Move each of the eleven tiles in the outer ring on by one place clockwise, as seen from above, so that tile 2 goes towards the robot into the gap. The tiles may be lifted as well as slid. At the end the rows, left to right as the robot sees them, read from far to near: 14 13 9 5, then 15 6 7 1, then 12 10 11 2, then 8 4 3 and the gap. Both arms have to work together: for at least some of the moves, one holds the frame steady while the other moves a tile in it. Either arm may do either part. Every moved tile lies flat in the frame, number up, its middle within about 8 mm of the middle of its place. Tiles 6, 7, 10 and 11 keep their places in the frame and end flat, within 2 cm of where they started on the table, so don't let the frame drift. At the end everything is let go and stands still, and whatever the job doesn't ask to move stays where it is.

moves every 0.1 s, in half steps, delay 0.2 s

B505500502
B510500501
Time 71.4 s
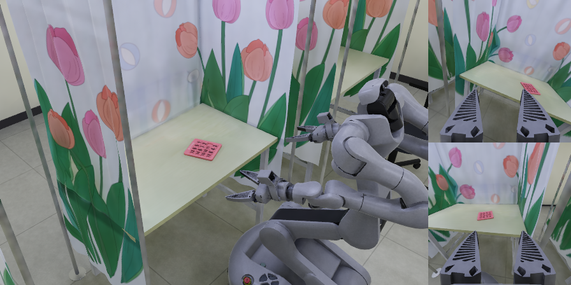C535 R599768662422538550555503584119e723724556 L526761557422533554546471584119e670724477 E500533

B515500501
B519500501
B521500501
B522500500
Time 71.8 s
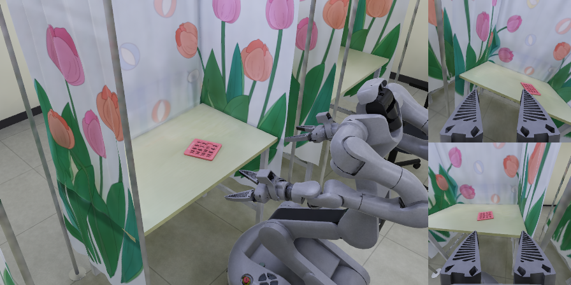C535 R597768663422538550555503584119e722724557 L524761558422533553545471584119e669724479 E500533

B522500500
B522500500
B521500500
B521500500
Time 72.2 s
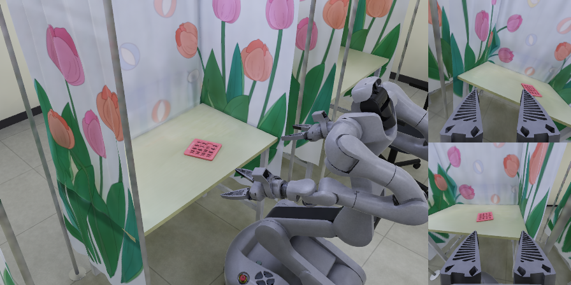C535 R593768666422538550555503584119e718724560 L520761560422533553545471584119e665724481 E500533

B521500500
B521500500
B522500500
B522500500
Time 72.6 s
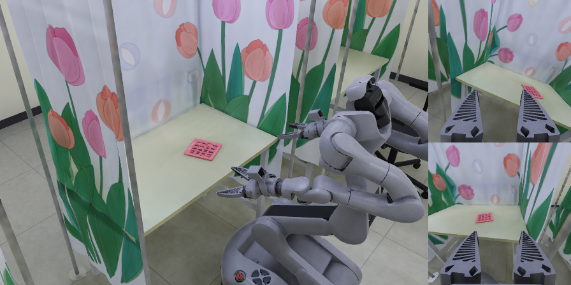C535 R589768669422538550555503584119e714724563 L516761563422533553545471584119e661724484 E500533

B522500500
B522500500
B521500500
B521500500
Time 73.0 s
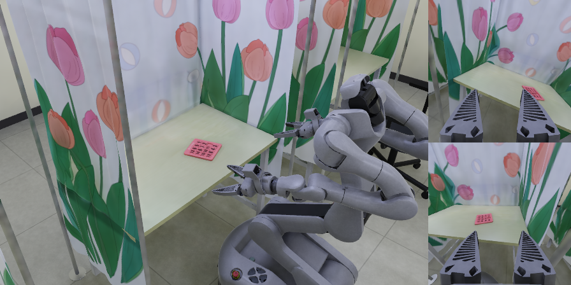C535 R585768671422538550555503584119e710724566 L512761566422533553545471584119e657724487 E500533

B521500501
B521500500
B522500500
B522500500
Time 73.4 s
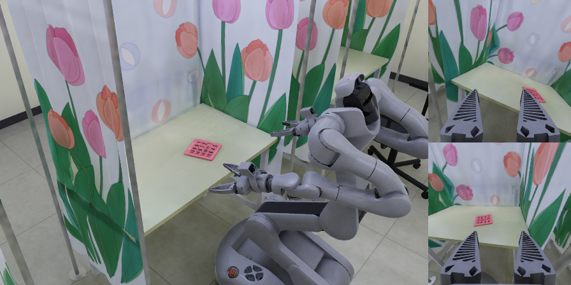C535 R581768674422538550555503584119e705724569 L508761569422533553545471584119e653724490 E500533

B522500500
B522500500
B521500500
B521500500
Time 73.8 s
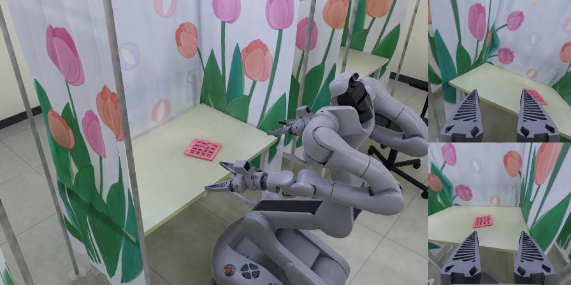C535 R577768677422538550555503584119e701724571 L503761572422533553545471584119e649724492 E500533

B521500500
B521500500
B522500500
B522500500
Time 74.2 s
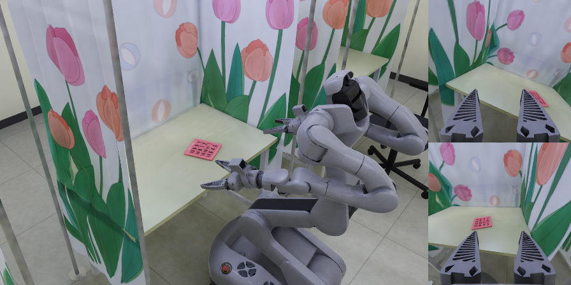C535 R573768680422538550555503584119e697724574 L500761574422533553545471584119e645724495 E500533

B522500500
B522500500
B517500500
B511500500
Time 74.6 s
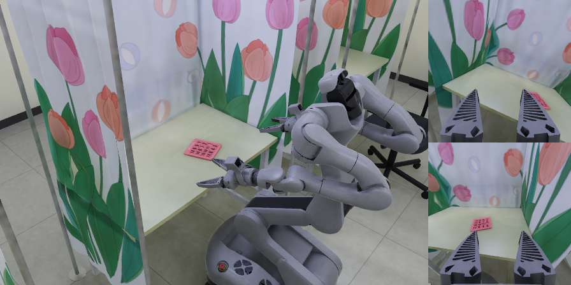C535 R569768682422538550555503584119e694724577 L495761577422533553545471584119e641724498 E500533

B507500500
hold
hold
hold
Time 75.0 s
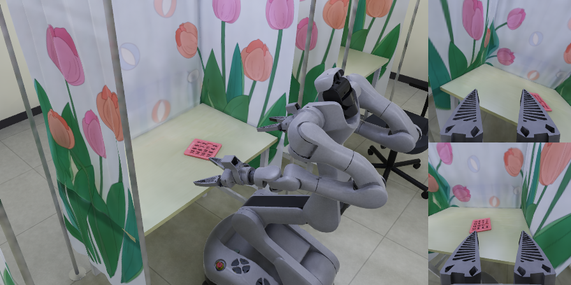C535 R567768684422538550555503584119e691724578 L493761578422533553545471584119e638725499 E500533

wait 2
R479510505499498498460 L492512527496510501460
R457518508499496496460 L487522555491518501460
R461512510501496497460 L488514549494516502460e430554461
R459510511501496497460 L484514547495516503460e421550459
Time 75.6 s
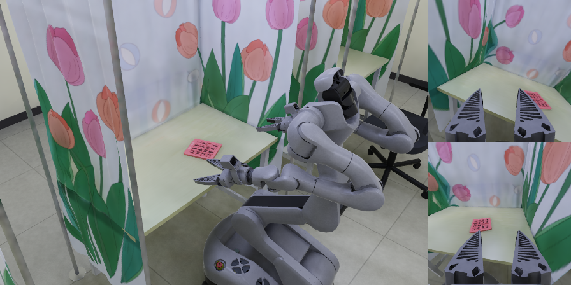C535 R563770684422540548554503584075e689729581 L492763584426535557550473582075e633730497 E500533

R453518513499494496460 L485522563492522503460
R444520514499494496460 L481522571491524504460
R461510510501496497474 L486510551494516502475
R462510511501496497495 L485512549494516502500
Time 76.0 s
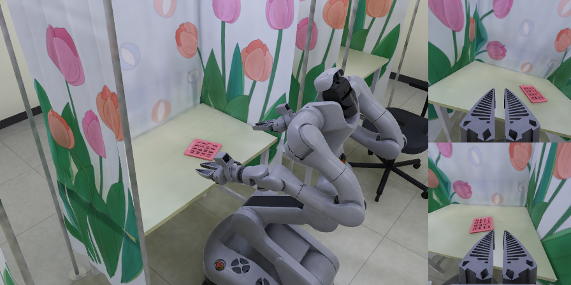C535 R554774686421542545551502586005e683742589 L489768595433537564561478576005e617741493 E500533

R453518513499496496500 L483520560492520503500
R445520515499496496500 L481522568492524503500
R461510514 L486512551494518502500
R463510513501496497500 L486512551494516502500
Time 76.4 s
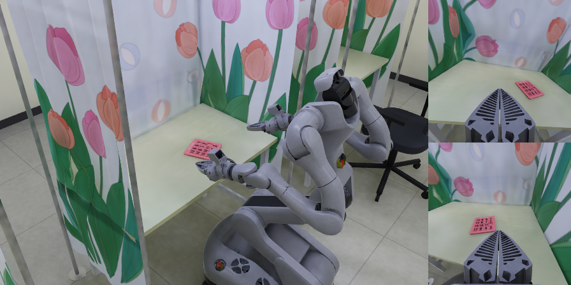C535 R545777688421545542548502588000e675751597 L486772605441540570571483569000e601750494 E500533

R455518511499494496500 L487520562494520502500
R445520511499494496500 L482522570492524503500
R460512508 L485514549494516502500
R460512512501496497500 L484512547492516503500
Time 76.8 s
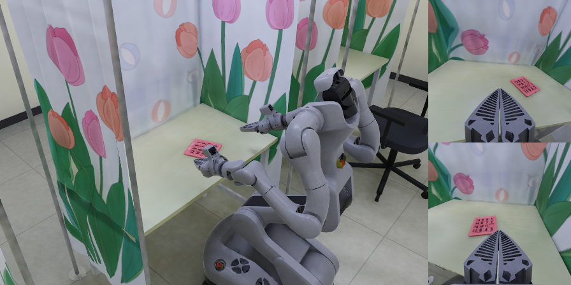C535 R536780689421547539545502589000e666758605 L484776617451543576579486559000e584755495 E500533

R454520514499496496500 L485520561492520503500
R446518513499494496500 L479522565492522503500
R462510511 L481514544494516502500e422492509
R462512511501496497500 L480514545492516503500e420486513
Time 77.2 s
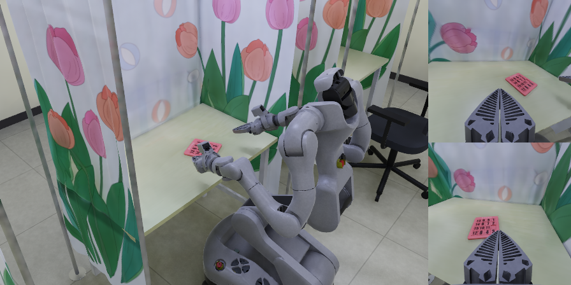C535 R527784692421549536543501590000e657762612 L481781628461547579587490549000e567756499 E500533

R452520508499494496500 L482522558491520504500
R445520511499494496500 L476520565491522504500
R461512510 L476508543495514503500
R461512510501496497500 L473506542495514503500
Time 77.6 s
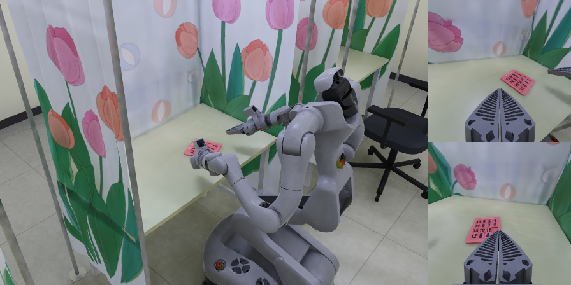C535 R519787693421551534539501592000e649765618 L480786640472551581593493536000e550754503 E500533

R453520510499494496500 L479518558492520503500
R447520514499494496500 L468516563492520506500
R462512511 L469504543494512506500
R461512510499496496500 L470504545494514506500
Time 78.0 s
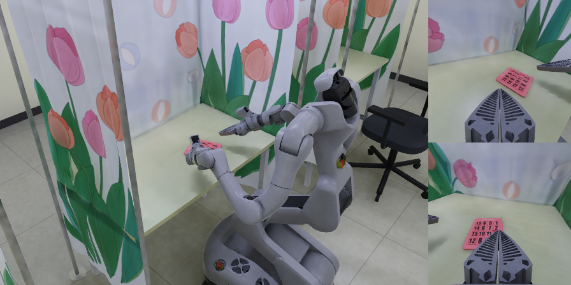C535 R510791695421554531536500593000e641766624 L477791650483556581597495524000e536749510 E500533

R452518508499494496500 L477516559492520503500
R447518511499494496500 L467512561493520504500
R460510508 L465500545496512505500
R464506507499496498500 L473500538496510505500
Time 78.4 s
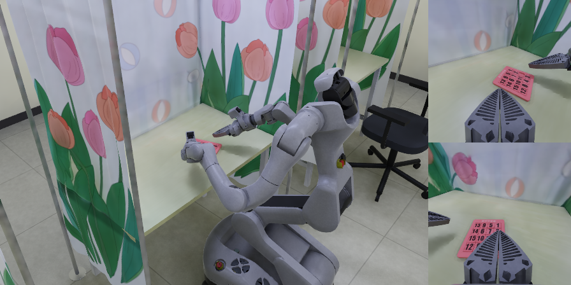C535 R501795697422557528534500594000e634766630 L475795661493560580599497512000e524743520 E500533

R468508507e477496527 L484506540495512503500
R470506506500496500500 L483502538497512502500
R475504505 L482498531499508503500
R478502503500498500500 L485498525499506503500
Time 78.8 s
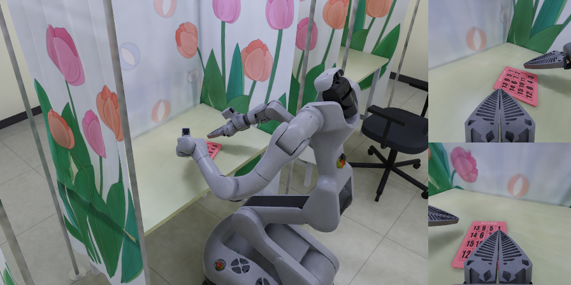C535 R496797698423558526532500595000e629765634 L472797668498563578600498504000e516738528 E500533

R481502501 L493502519498506501500
R484502498 L492500517498506501500
R485502496500498500500 L493500514
R486500497 L495500513499504503500
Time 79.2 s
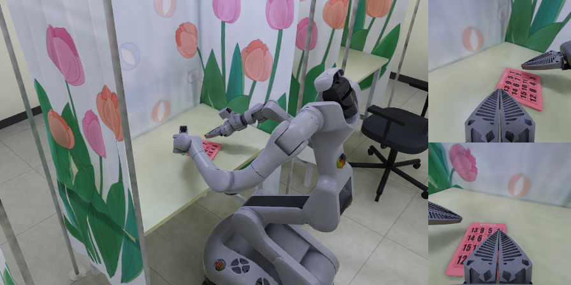C535 R493798700423558525531500595000e626765637 L470798672501564577600499500000e513735534 E500533

R488500501 L496502512
R488502501499498498500 L496502512498504501500
R489500498 L497502509
R493500497 L497498507
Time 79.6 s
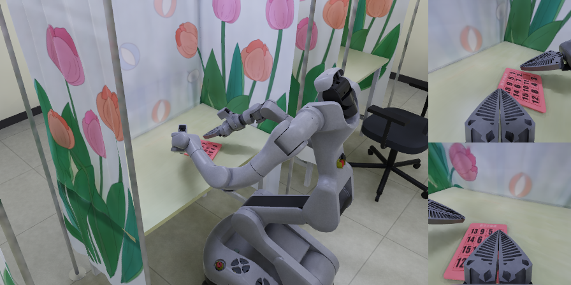C535 R491798700423559525530500595000e625764637 L469799674503564576600499497000e512733536 E500533

R498504494 L498500504
R498504494
R498504494
R499504496
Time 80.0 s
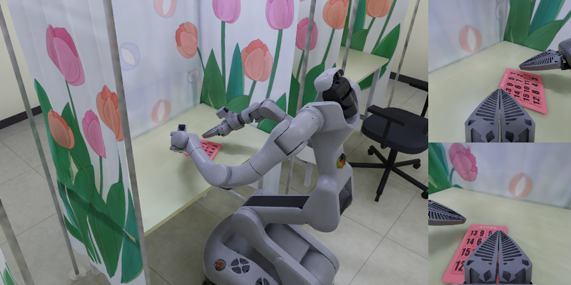C535 R490798700423559525530499595000e623764638 L469799674503565576600499497000e511732538 E500533

R499502496
hold
hold
hold
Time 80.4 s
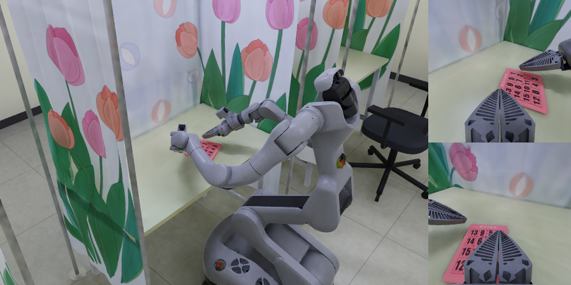C535 R490798699423559524530500595000e623764638 L469799675503564576600500497000e511732539 E500533

hold
R483512507 L501512512
R469522511 L499520520
R466514514 L498518523
R475512512 L497518517
R482512512 L498518511
R485512510 L497518509
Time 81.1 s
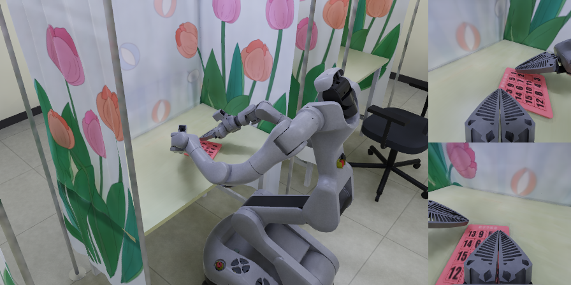C535 R485804701423560523529500596000e620763639 L469803678503565576600499496000e511732542 E500533

R487508509 L497514507
R492506510 L498510504
R498504511 L497510499
R501506509 L497512499
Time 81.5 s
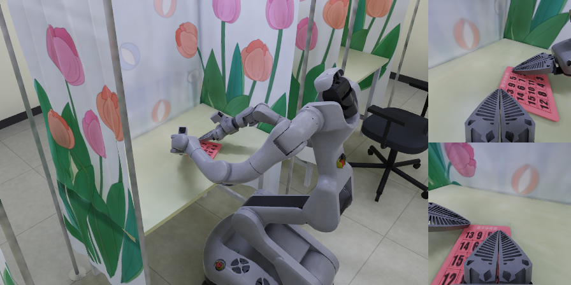C535 R483806701423559523529501596000e619763640 L469806679503564576600499496000e512733544 E500533

R503506508 L499510498
R504508507 L501512497
R504512507 L499516496
R506512506 L501516494
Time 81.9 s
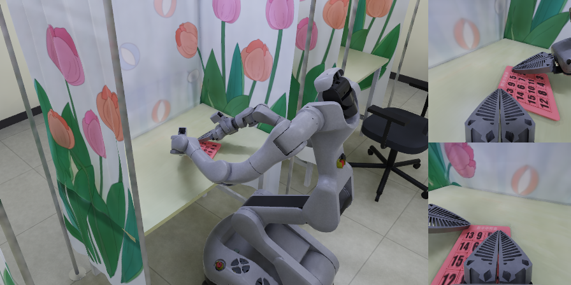C535 R482806702423559523529501596000e619763640 L468806680503564577600500496000e512733544 E500533

R506510506 L501516494
R506510506 L503514493
R508510504 L503514493
R508510504 L503514493
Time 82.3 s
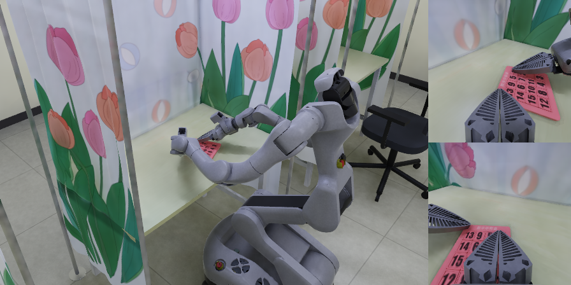C535 R482806702422558524529501596000e620763639 L468806680503563577600500496000e512733544 E500533

R506510506 L502514492
R506510506 L502514492
R508510504 L503514493
R508510504 L503514493
R519508499 L502514492
R531506496 L502514492
R538508496 L503514493
R538510496 L503514493
R537508494 L502514492
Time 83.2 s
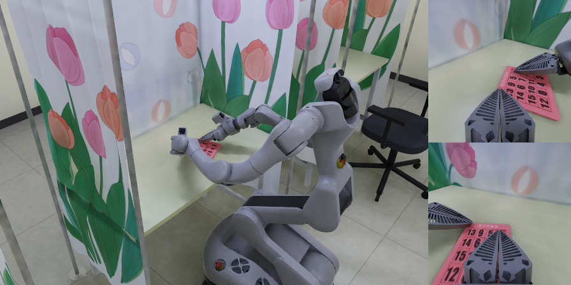C535 R486806700422558524529500596000e623764638 L468806680503563577600500496000e512733544 E500533

R539508493 L502514492
R526502499 L503514493
R511494502 L503514493
R490488490 L502514492
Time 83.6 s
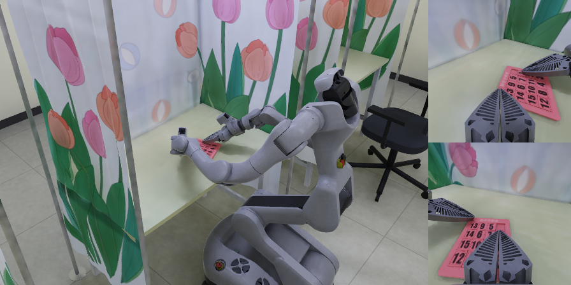C535 R491806699422559524529500596000e627765636 L468806680503563577600500496000e512733544 E500533

R474482476 L502514492
R457484461 L503514493
R450490459 L503514493
R456496464 L502514492
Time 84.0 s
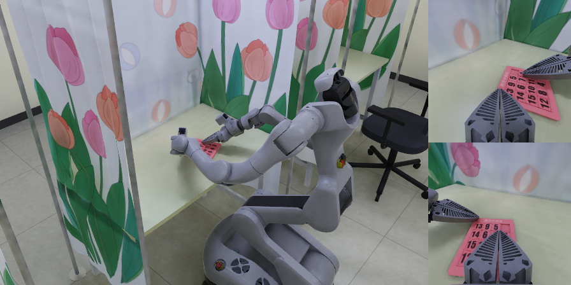C535 R487804693423559523529500596000e624764634 L468806680503563577600500496000e512733544 E500533

R456498467 L502514492
R453500462 L503514493
R458496470 L503514493
R472498487 L502514492
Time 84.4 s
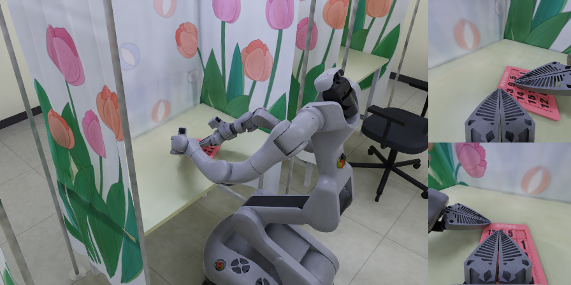C535 R478805683423560523529501596000e618763630 L468806680503563577600500496000e512733544 E500533

R483506497 L502514492
R491510501 L503514493
R496510508 L503514493
R505508521 L502514492
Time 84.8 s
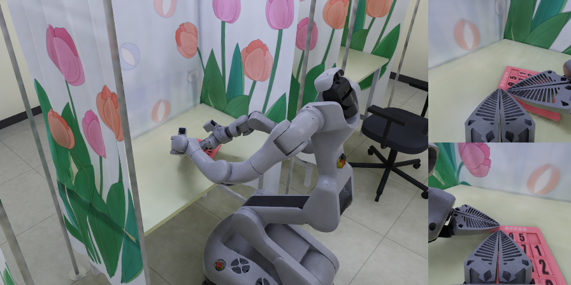C535 R474806680423559523529501596000e615762628 L468806680503563577600500496000e512733544 E500533

R512506535 L502514492
R517506546 L503514493
R521506549 L503514493
R519506543 L502514492
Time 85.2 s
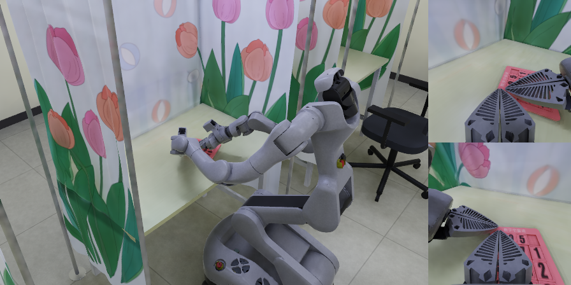C535 R475806684422558523529501596000e615762629 L468806680503563577600500496000e512733544 E500533

R519508545 L502514492
R514500532 L503514493
R508492519 L503514493
R512484504 L502514492
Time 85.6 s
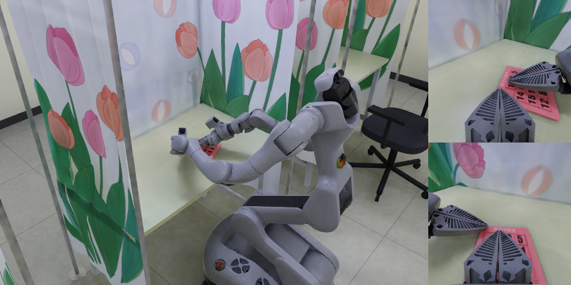C535 R477806690422559523529500596000e616763632 L468806680503563577600500496000e512733544 E500533

R515474494 L502514492
R523470487 L503514493
R528472481 L503514493
R519484489 L502514492
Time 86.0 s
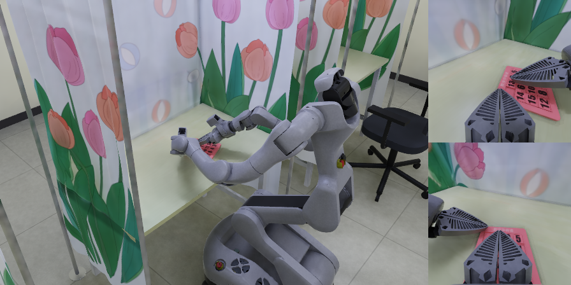C535 R480801688423559523529500596000e617763632 L468806680503563577600500496000e512733544 E500533

R509498499 L502514492
R503502505 L503514493
R503500505 L503514493
R503500505 L502514492
